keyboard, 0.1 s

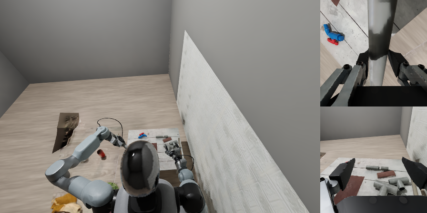R 81 1089 561, -32 16 94, 95 13 30, 85. L -353 1185 606, 32 93 16, -61 33 -72, 34. Camera 1553, -1 74 68, 100 1 0

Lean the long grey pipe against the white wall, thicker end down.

R> a9 r6 w2 i1 q1 j2 x1 L> d10 r8 w3 k1 q2 l1 x34
